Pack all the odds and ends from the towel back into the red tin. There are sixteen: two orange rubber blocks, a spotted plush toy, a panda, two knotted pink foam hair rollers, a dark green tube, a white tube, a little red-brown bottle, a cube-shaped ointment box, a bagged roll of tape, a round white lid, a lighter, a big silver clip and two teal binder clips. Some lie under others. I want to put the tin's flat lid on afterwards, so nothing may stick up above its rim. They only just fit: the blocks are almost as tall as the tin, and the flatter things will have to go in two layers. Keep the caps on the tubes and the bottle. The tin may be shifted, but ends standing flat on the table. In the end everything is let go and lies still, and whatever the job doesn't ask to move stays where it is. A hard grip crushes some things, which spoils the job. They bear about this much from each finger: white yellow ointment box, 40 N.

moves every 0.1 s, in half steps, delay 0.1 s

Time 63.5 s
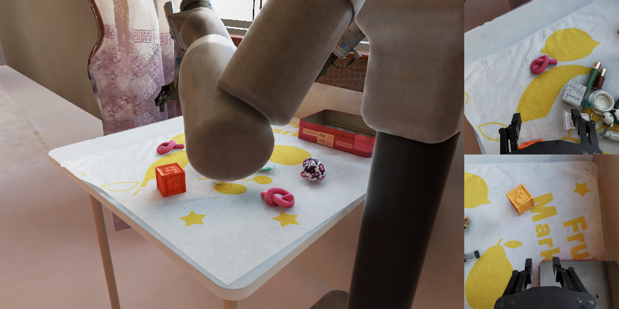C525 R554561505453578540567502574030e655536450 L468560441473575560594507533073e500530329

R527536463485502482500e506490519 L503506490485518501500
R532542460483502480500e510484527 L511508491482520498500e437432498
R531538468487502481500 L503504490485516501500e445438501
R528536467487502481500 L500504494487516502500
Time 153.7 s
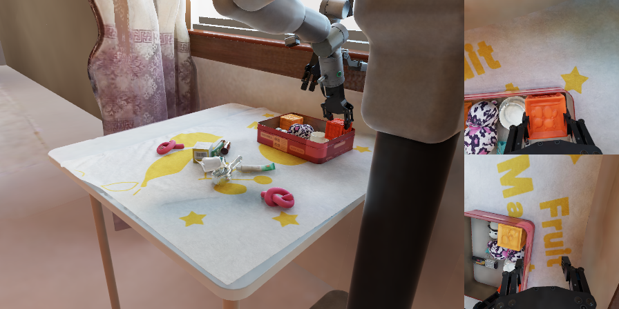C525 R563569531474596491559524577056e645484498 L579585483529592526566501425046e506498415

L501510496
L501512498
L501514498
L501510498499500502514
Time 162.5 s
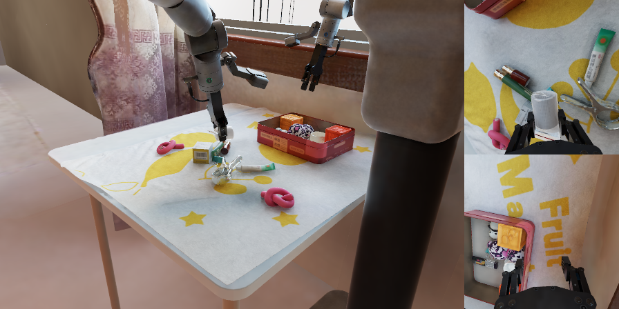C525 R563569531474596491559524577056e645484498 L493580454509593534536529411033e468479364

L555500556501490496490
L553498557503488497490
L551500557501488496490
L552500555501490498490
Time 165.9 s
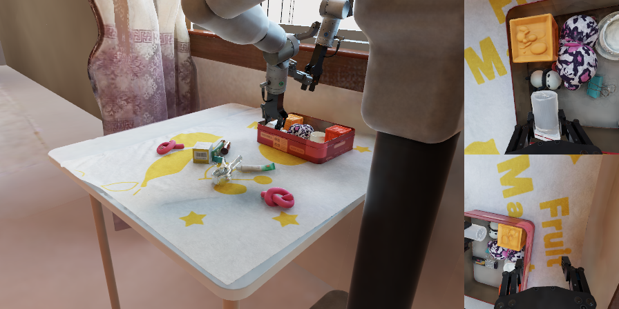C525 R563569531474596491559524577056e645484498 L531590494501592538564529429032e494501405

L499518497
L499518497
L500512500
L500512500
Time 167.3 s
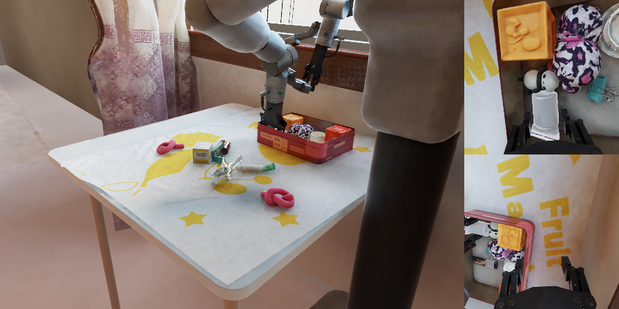C525 R563569531474596491559524577056e645484498 L530596494501592538564529429042e495503404

L491424495497508501500
L482406490493516502500
L458428482492520504520
L442462471490524505520
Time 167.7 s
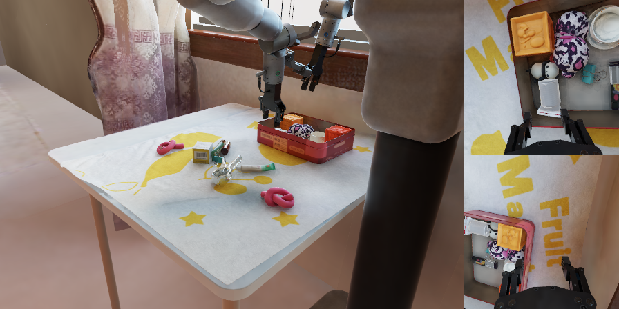C525 R563569531474596491559524577056e645484498 L528582492504594535559526423046e490494404

L440482466490522505513
L439488467491522503500
L438496463489526503500
L438498465491522503500
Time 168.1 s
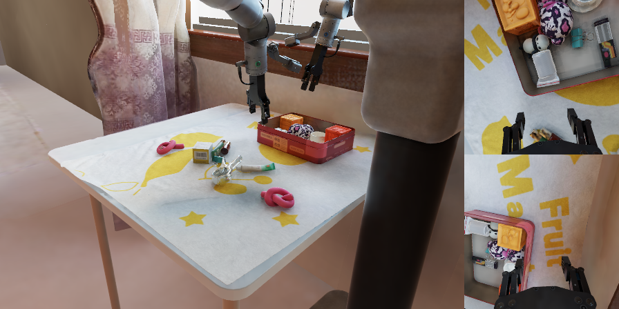C525 R563569531474596491559524577056e645484498 L516579484509596525541519411062e484482400

L435498466491522503500
L435500462489524501500
L437498467491522501500
L437500467491522501500
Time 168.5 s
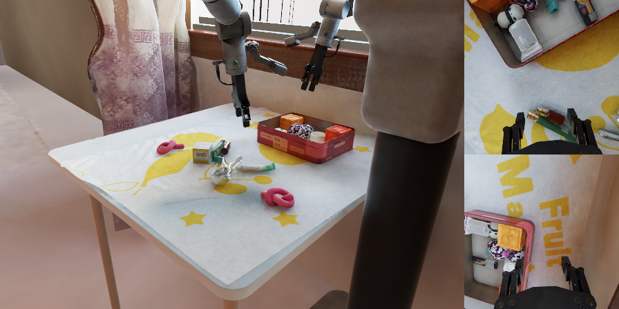C525 R563569531474596491559524577056e645484498 L506579477512598518526514405062e481477396

L436500464490524499500
L438500465492520499500e486502479
L438500465492520499500e488506479
L444504465491524495500
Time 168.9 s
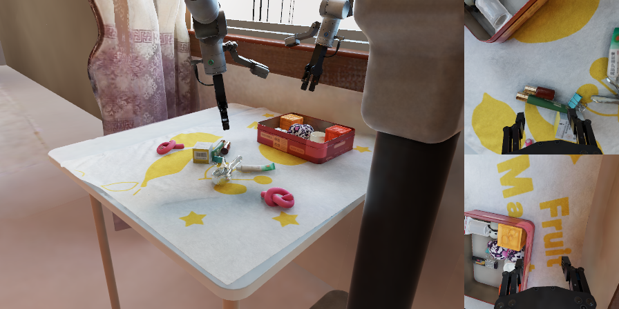C525 R563569531474596491559524577056e645484498 L493579469515599508507507400062e478476393

L445504469492520498500
L463504479496510499500
L472506482496510499500
L473508481494512498500
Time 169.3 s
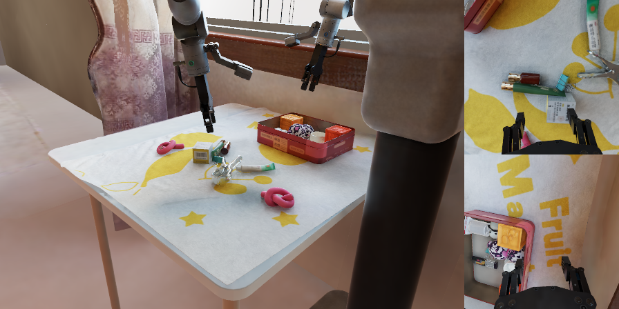C525 R563569531474596491559524577056e645484498 L485579465518598503496504400062e477476391

L472508482494510498500
L479508487496508499500
L483508488498506499500
L487506489498506499500e504492508
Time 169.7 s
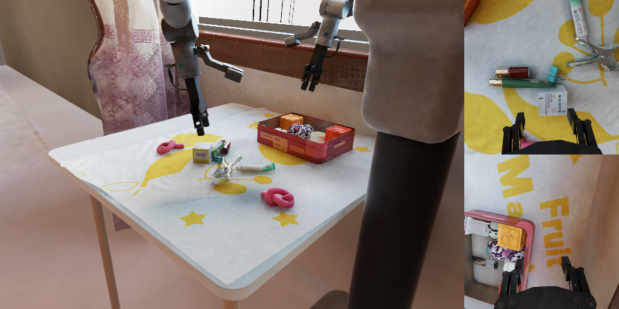C525 R563569531474596491559524577056e645484498 L481580462519598499488501401062e478477391

L487504489498504499500e506490508
L485502493498504499500
L487502494498504499500
L490504492498504499500
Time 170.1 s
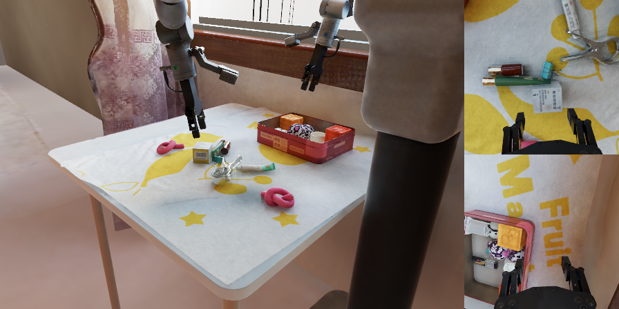C525 R563569531474596491559524577056e645484498 L478581460520598497485500401062e478477392

L496502494
hold
hold
hold
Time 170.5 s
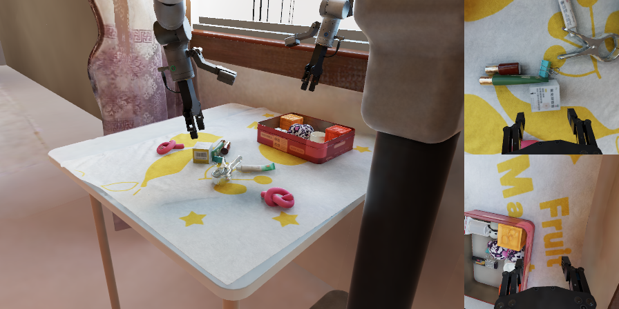C525 R563569531474596491559524577056e645484498 L477582460520598497484500401062e478478392

L503520497
L507536498
L509540497
L505526497
L504522499
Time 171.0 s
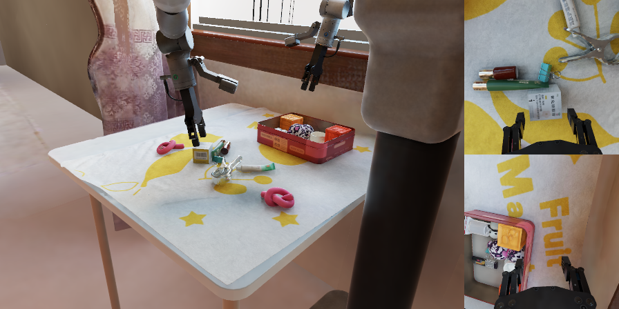C525 R563569531474596491559524577056e645484498 L478587459520598496483500401062e479480393

L504520501
L504518499
L504516499
L504514501
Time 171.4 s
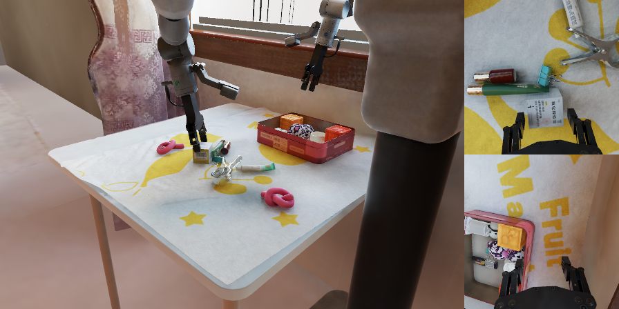C525 R563569531474596491559524577056e645484498 L479591459520598496484500401062e480483394

L504514501
L502514501
L503510499498500499492
L503506499498500499492
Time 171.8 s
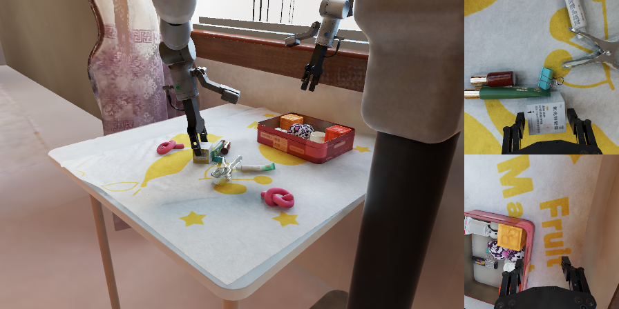C525 R563569531474596491559524577056e645484498 L479594459520598496484499401061e480484395

L502502501500500500484
L502500501501500498484
L502500501501500498484
L500500500500498500484
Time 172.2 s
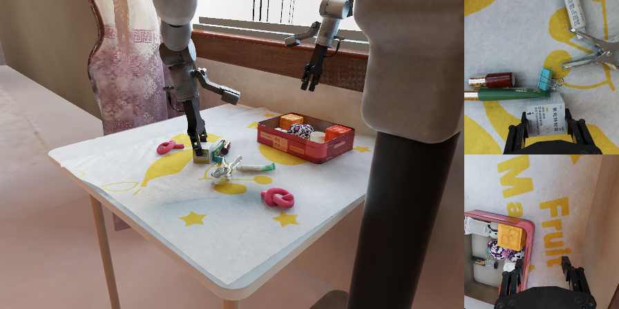C525 R563569531474596491559524577056e645484498 L480594459521598496483499401047e481485395

L499500502500498500485
L500500500500500500492
L502500501500500500492
L502500501500500500492
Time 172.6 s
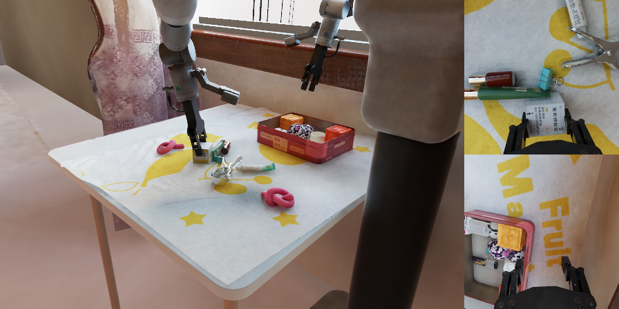C525 R563569531474596491559524577056e645484498 L479594459520598496484499401047e480484395

L502472501500498500490
L502446501
L518420514502480501490
L537408521501464503490
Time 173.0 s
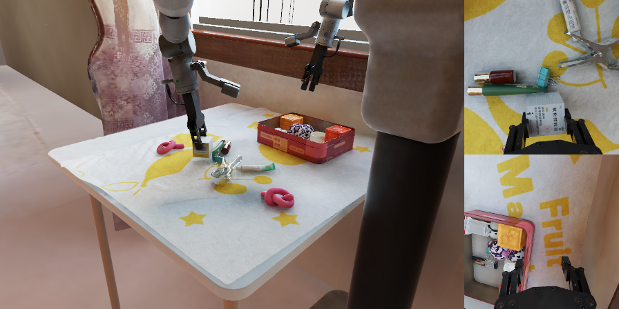C525 R563569531474596491559524577056e645484498 L480587459520598496488498401047e479480394

L556436527501470503490
L566470530502476501490
L572488530500478500490
L548490522500486500490
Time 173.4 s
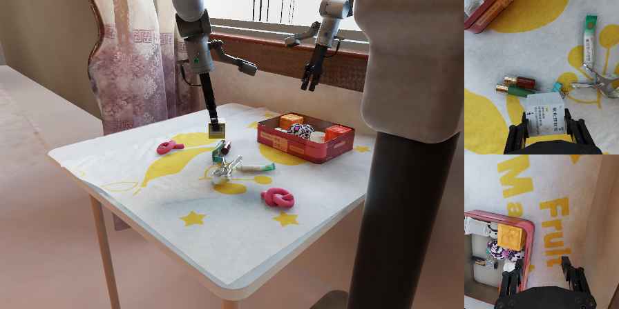C525 R563569531474596491559524577056e645484498 L491577464519598500511498401047e478473392

L549494523502486501490
L559498526502478501490
L577496529501478498490
L551498519500486500490
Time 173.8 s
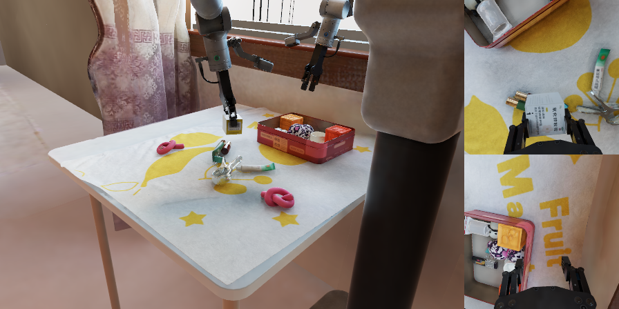C525 R563569531474596491559524577056e645484498 L503576469518598504527499404047e481474396

L550500521500486500490
L561500526501478498490
L577500529501478498490
L551500517501486498490
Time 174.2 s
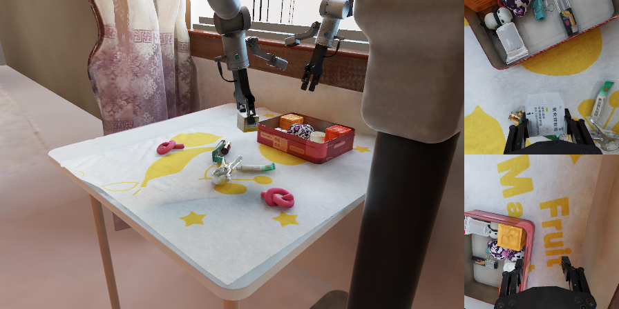C525 R563569531474596491559524577056e645484498 L514576474517598506541499409047e484476401

L553500517501486498490
L559500526500478500490
L573498528501478498490
L550498521501484498490e515532513
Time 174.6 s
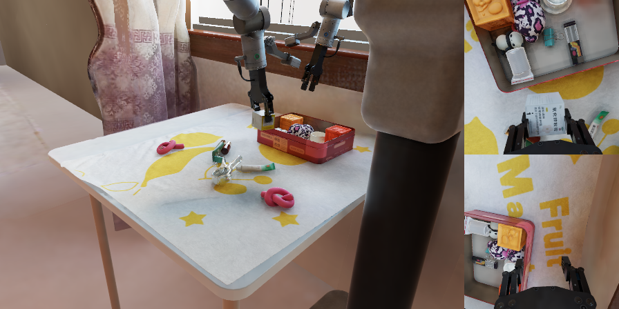C525 R563569531474596491559524577056e645484498 L524577478516598509551499414047e488479404

L541500516501488498490e512530508
L539500515501486496490
L539500515501488496490
L530500512501490498490
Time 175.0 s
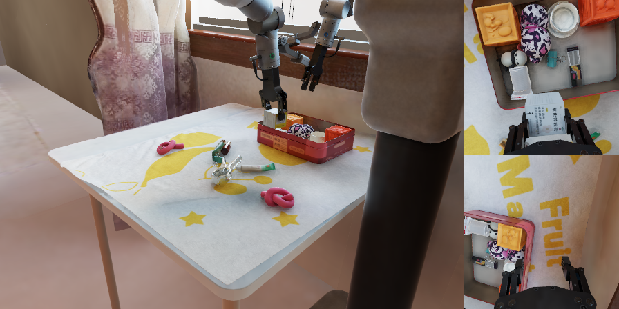C525 R563569531474596491559524577056e645484498 L532577481516598511560499420047e491484407

L527500509501492498490
L520498509501494498490
L516498508500494500490
L515498507
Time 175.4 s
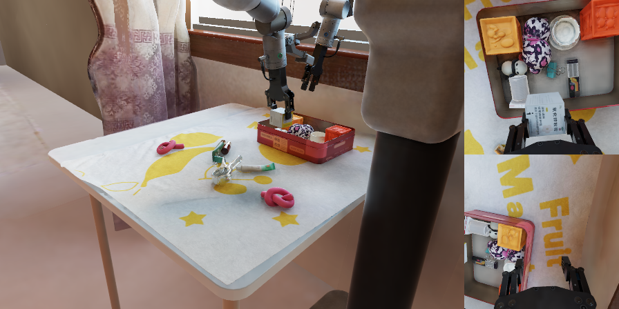C525 R563569531474596491559524577056e645484498 L536576483515598512564499423047e493487408

L517500506501496498490e510494509
L515500505501494498490e510492509
L506498506
L503498503
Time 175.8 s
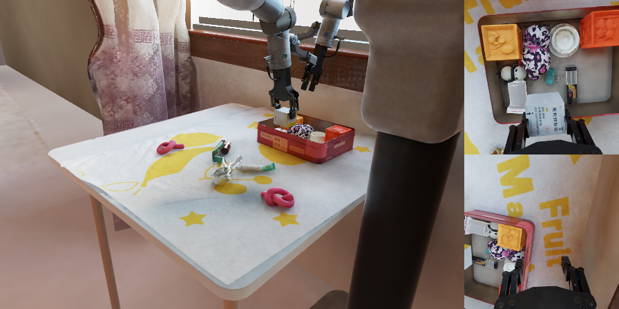C525 R563569531474596491559524577056e645484498 L539577484516598513567499425047e494487410

hold
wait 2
L498512499498502499490
L498528499497506501490
L497538497
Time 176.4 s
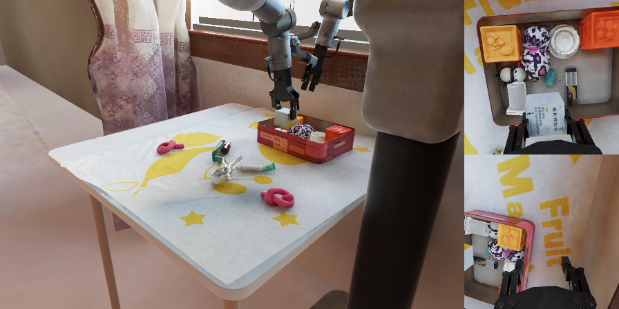C525 R563569531474596491559524577056e645484498 L539578484516598512566499425047e495487410

L497542495
L496538494
L494532492
L497522495
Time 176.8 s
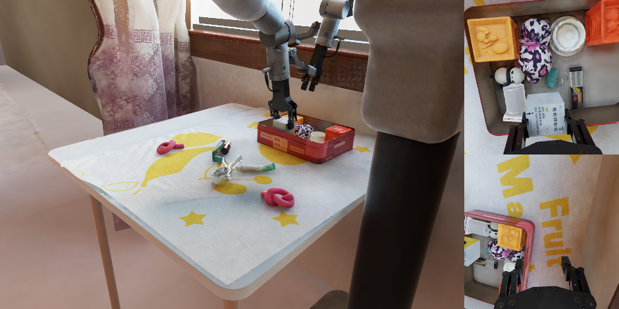C525 R563569531474596491559524577056e645484498 L538585484515598511565499424047e497490411

L497518497
L498518499
L501518498
L501514498
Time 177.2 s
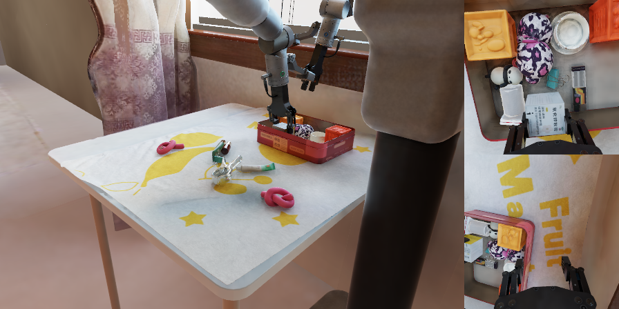C525 R563569531474596491559524577056e645484498 L538589483515598511565499424047e497492411

L502512501
L502514501
L501514498
L501510498500500500514
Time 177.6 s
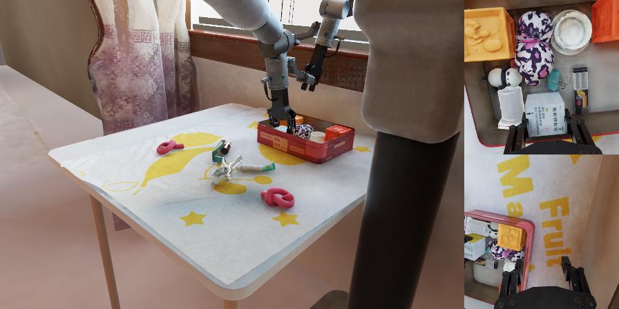C525 R563569531474596491559524577056e645484498 L538591483515598511565499424047e498493411

L500506500500500500507
L500504500
hold
hold
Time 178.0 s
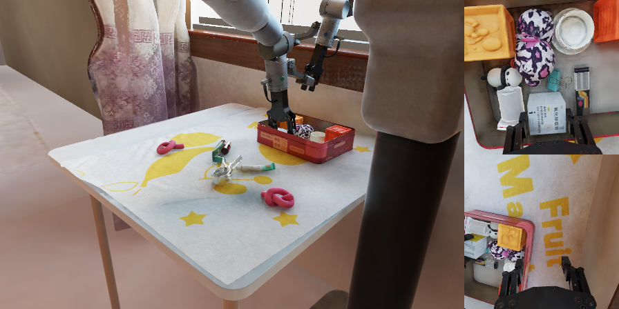C525 R563569531474596491559524577056e645484498 L538592483515598511565499424054e498493411

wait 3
L502478501
L502456501
L483440482503492497500
L463436458506484494500
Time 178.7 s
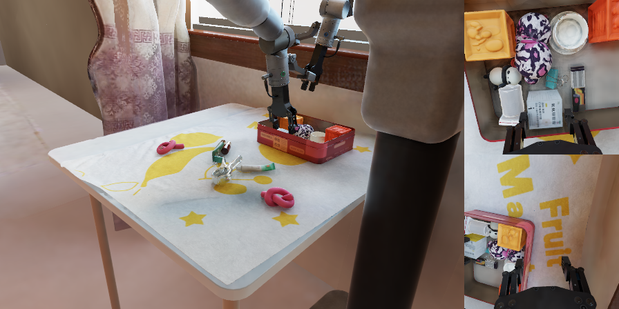C525 R563569531474596491559524577056e645484498 L537587482515598512566499425054e495492409

L454458447506482494493
L459480446504484493493
L462494443502486494500e452498436
L459498445504486495500e454490434
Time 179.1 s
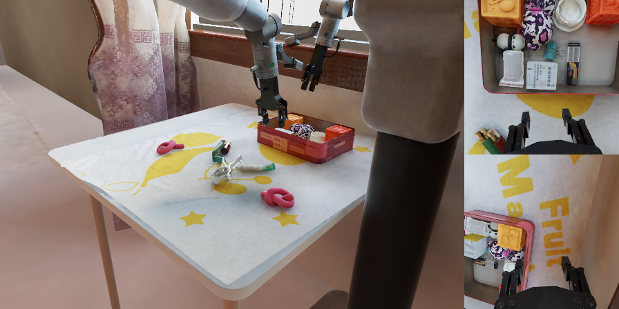C525 R563569531474596491559524577056e645484498 L528580472517597517574498433048e482491395

L455498445506488496500
L455500445504486495500
L459500445502486494500
L457500444504486495500
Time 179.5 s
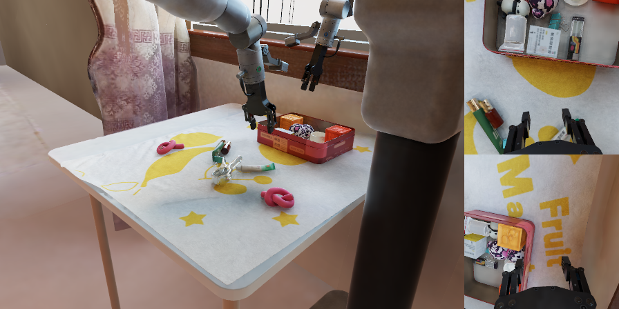C525 R563569531474596491559524577056e645484498 L519580461519596522581498441047e474490381

L459498445504486495500e476482427
L460500443502486492500e479478428
L453498445504486495500
L455500445504486495500
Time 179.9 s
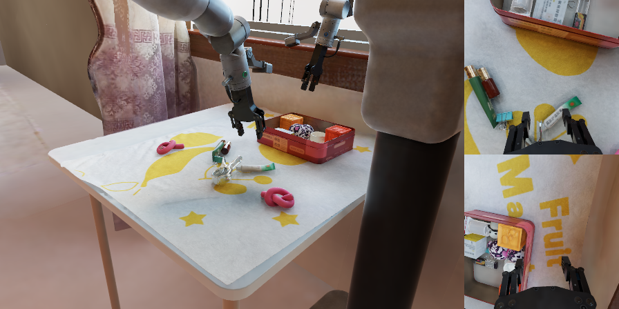C525 R563569531474596491559524577056e645484498 L511580450520594526586495449047e470488365

L457502446504486495500
L457504444502486492500
L461504447502488492500
L473502466501492496500
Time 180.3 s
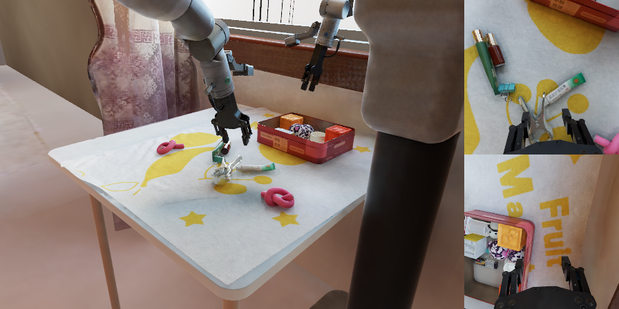C525 R563569531474596491559524577056e645484498 L501581439522593531590493458047e468486350

L482506473501494498500
L483510475501494496500
L483512474499492496500
L483510480501494498500
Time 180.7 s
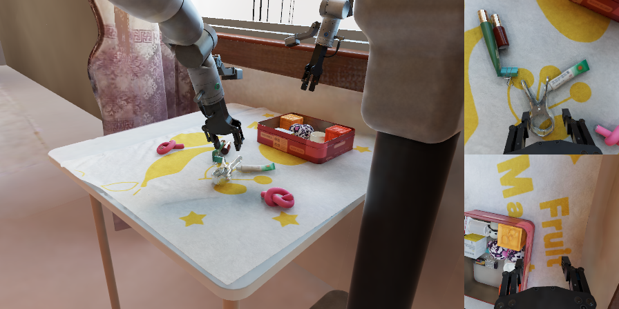C525 R563569531474596491559524577056e645484498 L497582434523592533592491462047e469486343

L487508483
L490506486501496498500
L491504489
L491504489501496498500
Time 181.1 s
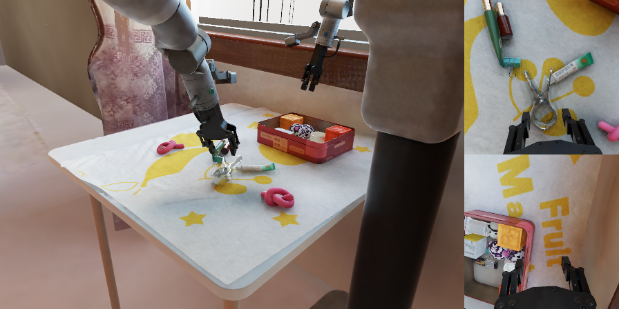C525 R563569531474596491559524577056e645484498 L495584431523591534593490464047e470485339

L491506489
L491506489501496498500
L494502492
L497500495
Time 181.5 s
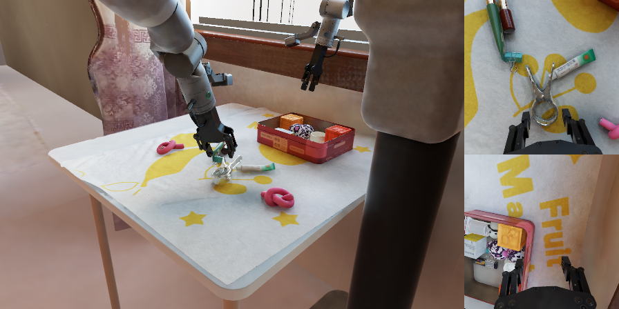C525 R563569531474596491559524577056e645484498 L493584429523591535594490467047e470485337

hold
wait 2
L508520509
L511538516
L512540514498502499500
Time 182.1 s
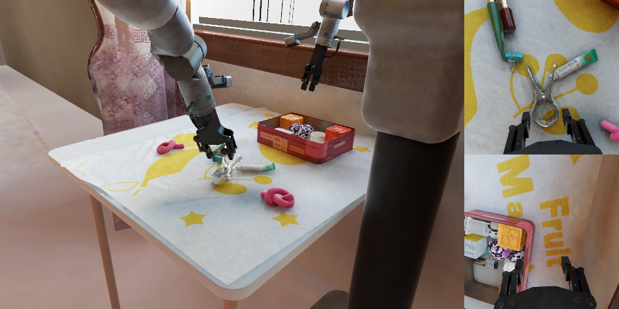C525 R563569531474596491559524577056e645484498 L494587430523591536594490467047e470486338

L506528508
L504522508
L504522508
L504520508
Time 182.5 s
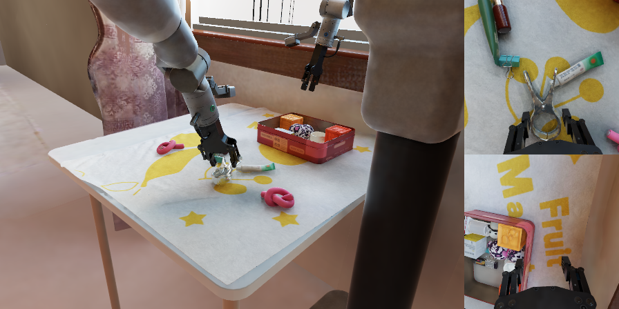C525 R563569531474596491559524577056e645484498 L495592432523591535593489466047e470489343

L502516507
L503514505
L503514505
L503514505
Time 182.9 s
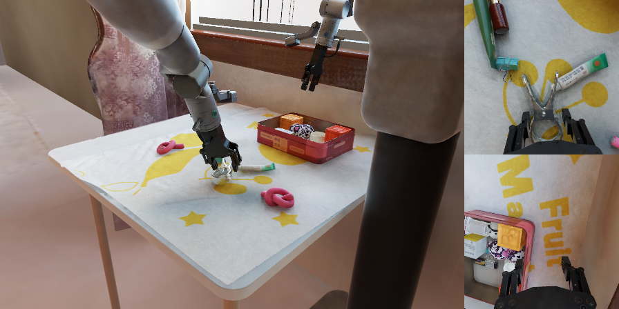C525 R563569531474596491559524577056e645484498 L496595433523591535593489466047e470491345

L501510504
L501506503499498497492
L499504502500498500492
L499502502500500500484
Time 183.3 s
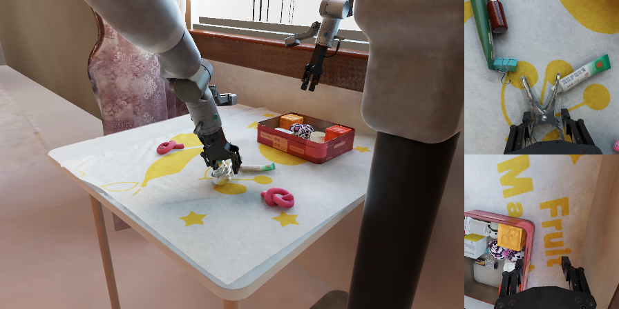C525 R563569531474596491559524577056e645484498 L497597434524591534594488467043e470492346

L501500503500500500484
L499500502500500500484
L499500502500500500492
L499500502500500500492
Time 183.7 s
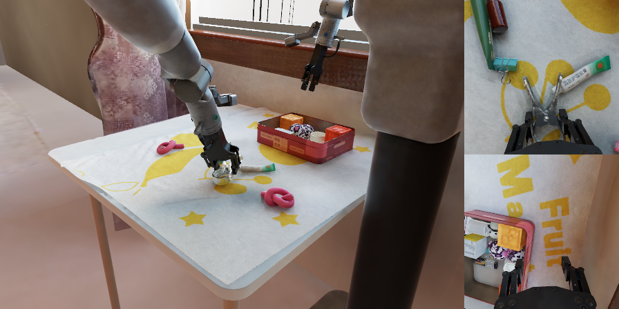C525 R563569531474596491559524577056e645484498 L497597434524591534594488467039e470492346

L499474502500502500492
L499448502499504502490
L513422517501510504490
L534412526502516507490
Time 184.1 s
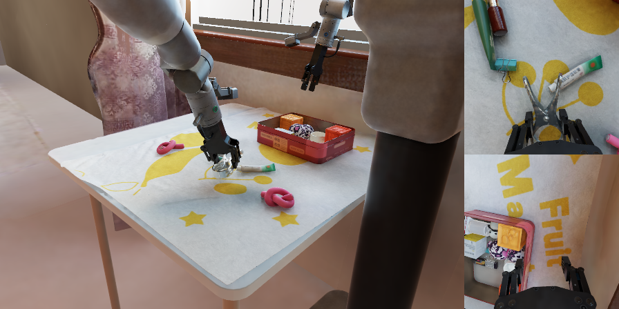C525 R563569531474596491559524577056e645484498 L497591433524592532593488465039e469490346

L551438538502518507490
L560470543500514506490
L565486540501514504490
L542490524501510503490e502514532
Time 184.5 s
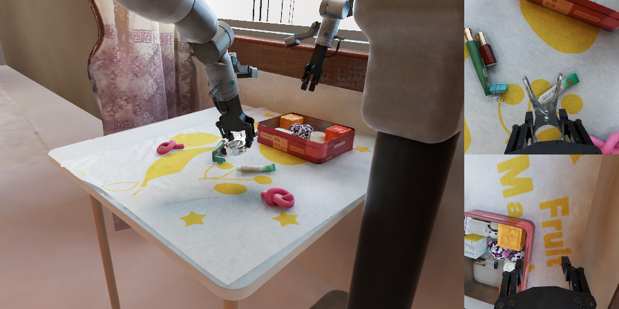C525 R563569531474596491559524577056e645484498 L507581440523593530589492456039e468488352

L543496523499508502490
L555500533499510504490
L567498539499514504490
L540498526499508504490
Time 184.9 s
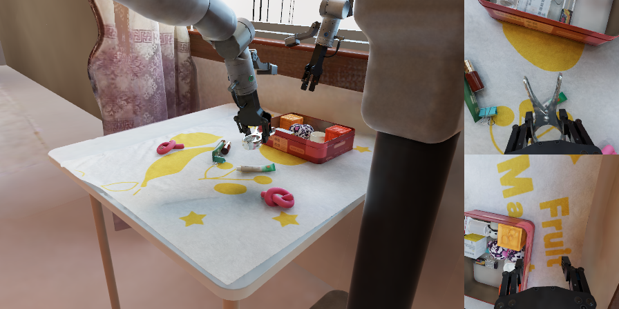C525 R563569531474596491559524577056e645484498 L518581446523593527586494449039e469491362

L540498526501508503490
L551500531499510504490e513498563
L566500536499512504490e519494578
L536498526501508504490
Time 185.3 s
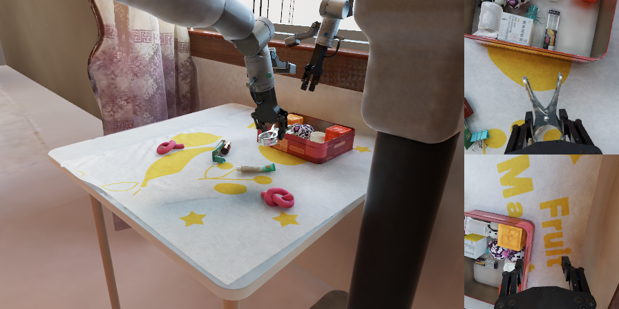C525 R563569531474596491559524577056e645484498 L528581451523594525582495444039e472492373

L536500524499510504490
L548500533499512504490
L563498540501512504490
L537498527501506504490e522478554
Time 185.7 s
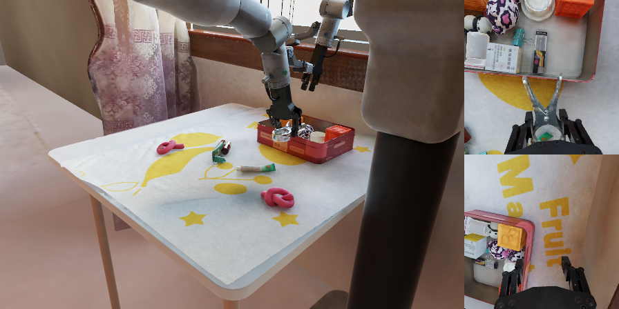C525 R563569531474596491559524577056e645484498 L538581457522595523578497437039e476492385

L542500524499508502490e526470557
L543498535500512506490
L555498537499512504490
L538498525499508502490
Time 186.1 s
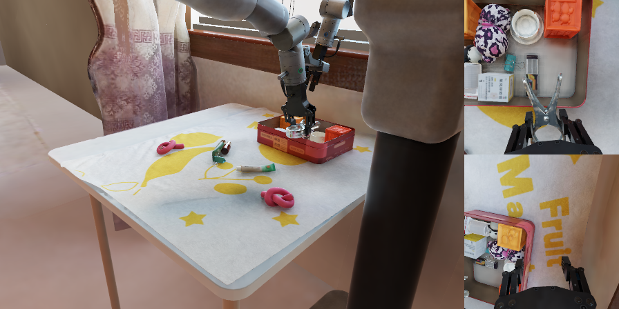C525 R563569531474596491559524577056e645484498 L548581463522595521574498432039e482489396

L530498523499506502490e529476539
L529498522499506502490e531472542
L524498523501506504490
L520500517501504504490
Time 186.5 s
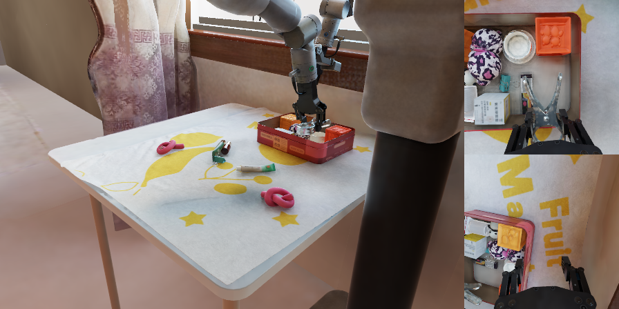C525 R563569531474596491559524577056e645484498 L555581467522596519570498429039e489487404

L517500512499504502490
L514500509e517484518
L510500509501504503490e515482518
L506498513
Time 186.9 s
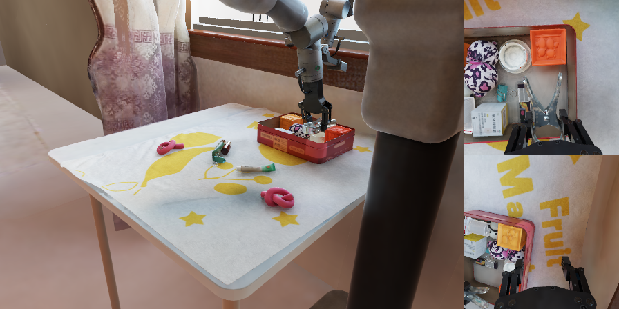C525 R563569531474596491559524577056e645484498 L559581469521596518568498427039e492486408

L509498511
L511498510500502500490
L508498507
L503498505
